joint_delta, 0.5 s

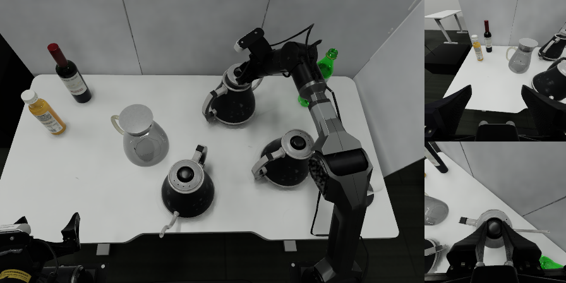R joints 15 128 -125 21 59 -38, 546 -111 216, 46 45 -76, 70 -71 0, 29. L joints 1 0 -27 3 62 -4, 113 316 235, 83 7 -55, 8 -100 1, 100. Camera -3 2 850, 45 -4 -89, 0 -100 4

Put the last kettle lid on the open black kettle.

R503501551506447484490 L500500500500500500501
